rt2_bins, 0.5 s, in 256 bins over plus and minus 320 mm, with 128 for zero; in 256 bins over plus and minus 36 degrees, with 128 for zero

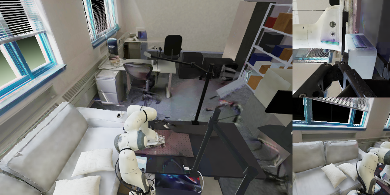R -35 311 349, -1 -100 -3, 0 3 -100, 45. Camera -103 888 1506, 6 -81 -59, -100 -7 0

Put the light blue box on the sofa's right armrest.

0 132 128 146 128 128 128 242
